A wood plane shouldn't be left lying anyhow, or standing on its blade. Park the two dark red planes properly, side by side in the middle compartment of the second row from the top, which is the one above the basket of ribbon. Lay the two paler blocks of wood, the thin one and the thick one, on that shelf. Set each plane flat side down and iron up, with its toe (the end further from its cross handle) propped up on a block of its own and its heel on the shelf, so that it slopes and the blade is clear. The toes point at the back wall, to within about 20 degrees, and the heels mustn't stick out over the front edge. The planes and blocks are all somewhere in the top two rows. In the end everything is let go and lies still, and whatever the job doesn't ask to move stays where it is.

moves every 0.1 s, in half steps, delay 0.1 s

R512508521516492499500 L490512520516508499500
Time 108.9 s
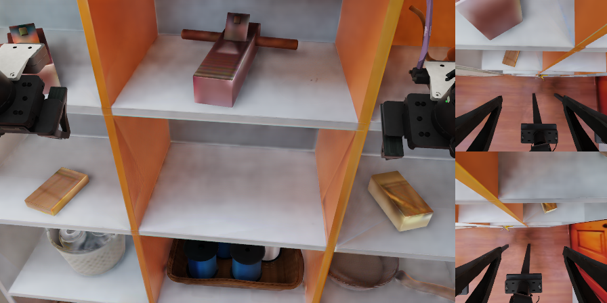C538 R561577350505589545599500489090 L427576362504587549600499494090

R523516539530486497500 L482522541528516499500
R534534545541482495500 L470542547536518499500
R538532550549478494500 L466542552540520500500
R539528551553476492500 L468540553542522501500
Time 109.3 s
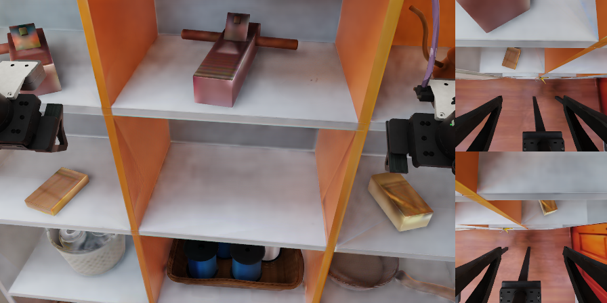C538 R565585352503586550599502490090 L423585364507584554600498492090

R526502549546478492500 L481514546536520502500
R524506548542478491500 L482514544534520500500
R525516543540478492500 L482522541533520499500
R531540535538480496500 L473546537528518499500
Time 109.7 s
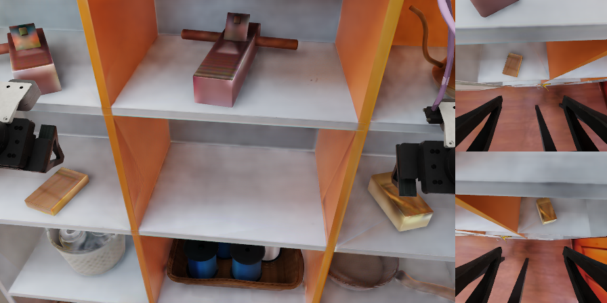C538 R570593356500578563600503496090 L418593369510578562599498486090

R526530529532482497500 L479538532523516499500
R524522535534482495500 L478536536526516499500
R527522537536482494500 L476542539527516497500
R531540533534482498500 L470556537527516497500
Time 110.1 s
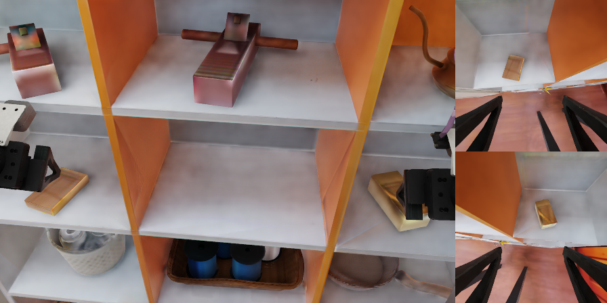C538 R575602357497571570600504500090 L413603372514573567598497483090

R524532528528484496500 L477544535524514498500
R522526534531484495500 L479538542526516499500
R523522539532484494500 L479534552527516500500
R528534540532484497500 L474548555527516497500
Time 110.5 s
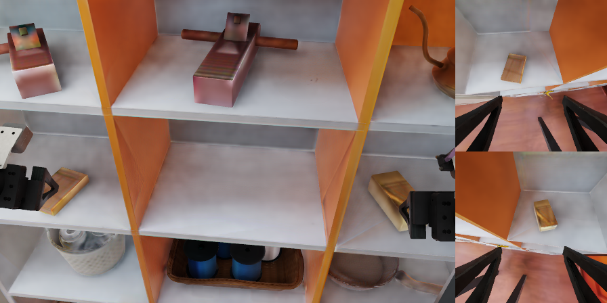C538 R579612359493565576600506504090 L409614375518569570598496479090

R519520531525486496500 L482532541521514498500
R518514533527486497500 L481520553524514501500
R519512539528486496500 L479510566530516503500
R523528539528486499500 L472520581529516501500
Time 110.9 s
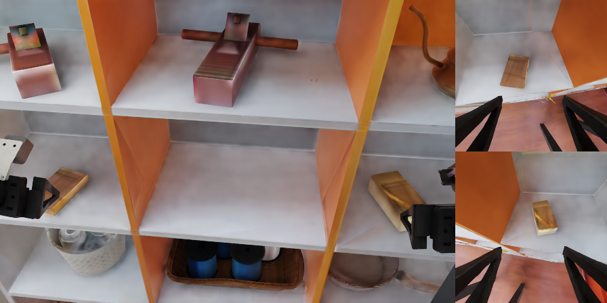C538 R582619363490559580599507508090 L405623381522564573597495475090

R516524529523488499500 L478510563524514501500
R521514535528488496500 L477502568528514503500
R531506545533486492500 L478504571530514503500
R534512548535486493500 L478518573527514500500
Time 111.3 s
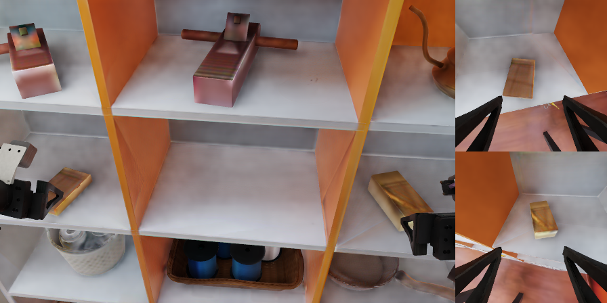C538 R586626367486553584599508511090 L402630389526559576596495471090

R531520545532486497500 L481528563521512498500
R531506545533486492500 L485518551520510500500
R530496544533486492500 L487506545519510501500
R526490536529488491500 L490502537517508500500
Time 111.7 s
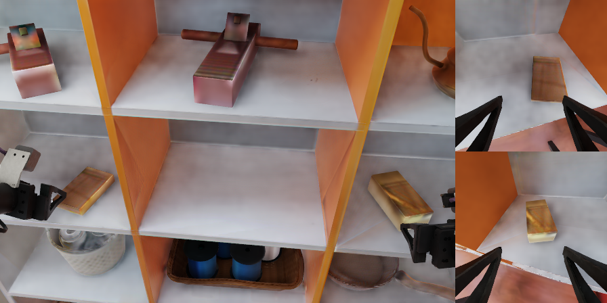C538 R589635372482545587598508516090 L400638397529555578595495468090

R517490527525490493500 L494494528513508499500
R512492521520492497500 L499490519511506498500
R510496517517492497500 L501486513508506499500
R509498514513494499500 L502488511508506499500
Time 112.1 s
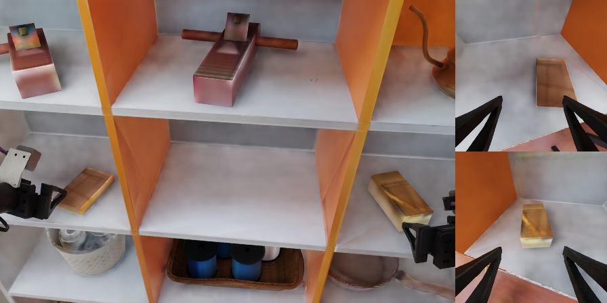C538 R591637375481539590598505519090 L398639399530553579594497467090

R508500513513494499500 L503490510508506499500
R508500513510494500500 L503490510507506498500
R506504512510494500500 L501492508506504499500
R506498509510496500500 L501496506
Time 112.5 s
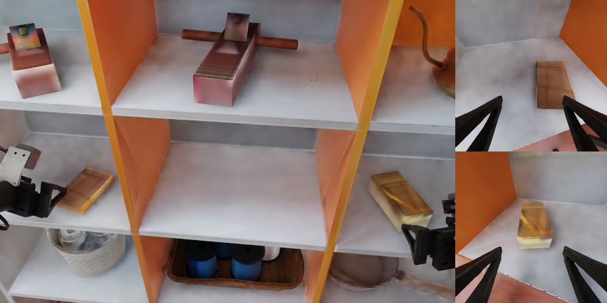C538 R592639376480537591598504520090 L399638400531551580594497465090

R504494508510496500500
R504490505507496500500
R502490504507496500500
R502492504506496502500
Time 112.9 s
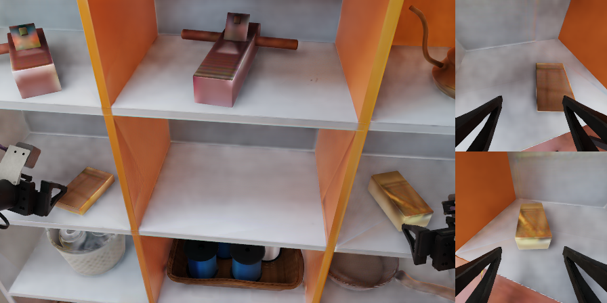C538 R593640377480535591598503521090 L399637401532550580593497464090

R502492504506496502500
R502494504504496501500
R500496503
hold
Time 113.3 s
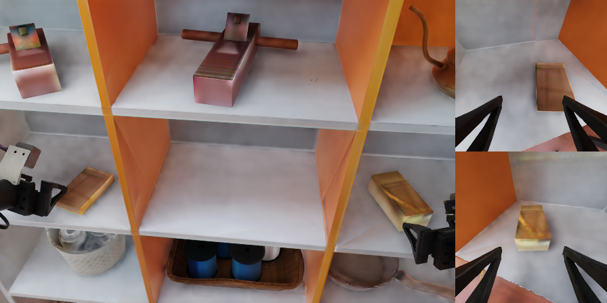C538 R593639377478533592598503522090 L399637401532550580593497464090

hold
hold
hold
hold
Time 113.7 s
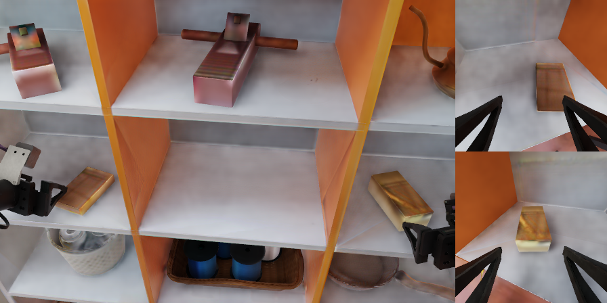C538 R593639377478533592597503523090 L399637401532550580593497464090

hold
L517494500
L537488500502496501500
L554490500
L566488501
L542478506503496502500
L524482508505496504500
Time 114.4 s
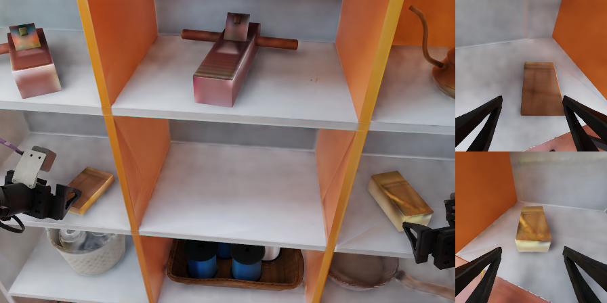C538 R593639377478533592597503523090 L406640400533551579593496464090

L516492505505494504500
L520502500
L524506498499496502500
L522506501
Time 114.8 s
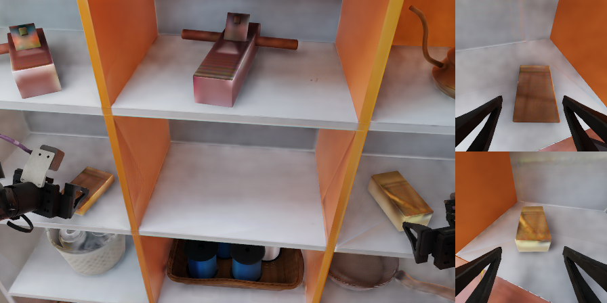C538 R593639377478533592597503523090 L410639401533550580593497464090

L513508502
L507514500502498501500
L506522499
L506528499
